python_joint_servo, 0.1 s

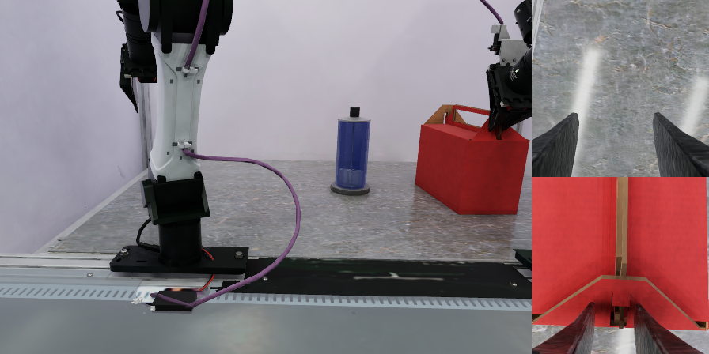R joints 9 49 44 -31 5 3, 270 -276 193, 80 5 -59, 7 -100 1, 22. L joints 28 67 70 -54 9 11, 259 424 228, 62 17 -77, 25 -97 -1, 44. Camera -551 157 300, 96 4 -26, 4 -100 0
right.servo_j([0.151, 0.859, 0.769, -0.550, 0.086, 0.046])
right.gripper.move(0.022)
left.servo_j([0.496, 1.163, 1.215, -0.940, 0.149, 0.188])
left.gripper.move(0.044)

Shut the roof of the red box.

right.servo_j([0.151, 0.858, 0.776, -0.534, 0.087, 0.042])
